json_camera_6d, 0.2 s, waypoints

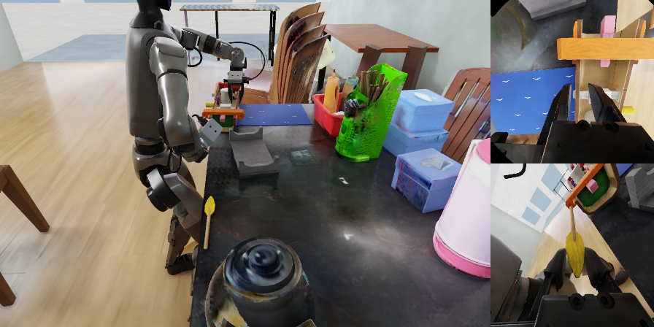R -159 -84 991, -15 -33 93, 70 63 34, 25. L -36 -239 1164, -3 95 32, -100 -4 3, 26. Camera 519, 0 -84 -54
{"right": {"position": [-0.159, -0.084, 0.991], "rotation": [0.702, -0.699, -0.138, 0.697, 0.632, 0.338], "gripper": 0.025}, "left": {"position": [-0.036, -0.239, 1.164], "rotation": [-0.045, 0.315, -0.948, -0.999, -0.039, 0.034], "gripper": 0.026}}

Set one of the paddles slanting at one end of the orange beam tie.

{"right": {"position": [-0.159, -0.085, 0.993], "rotation": [0.702, -0.700, -0.134, 0.697, 0.634, 0.335], "gripper": 0.001}, "left": {"position": [-0.034, -0.236, 1.170], "rotation": [-0.039, 0.322, -0.946, -0.999, -0.023, 0.033], "gripper": 0.026}}
